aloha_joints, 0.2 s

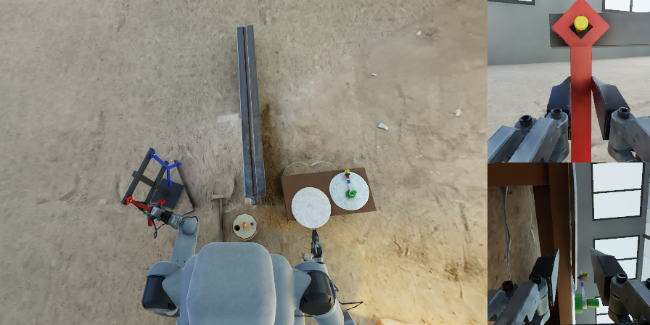R joints -95 64 17 49 -65 11 78, 207 -392 138, 100 5 5, -5 -6 100, 30. L joints 78 -80 -28 -77 2 -33 -75, 333 529 284, 37 91 19, 92 -38 2, 18. Camera 79 -26 1516, 36 1 -93, 0 -100 -1
[1.357, -1.393, -0.486, -1.343, 0.039, -0.579, -1.304, 0.17, -1.661, 1.116, 0.302, 0.863, -1.139, 0.195, 1.364, 0.30]

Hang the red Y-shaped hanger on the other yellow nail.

[1.351, -1.395, -0.485, -1.327, 0.041, -0.588, -1.305, 0.00, -1.661, 1.116, 0.302, 0.863, -1.139, 0.195, 1.364, 0.29]
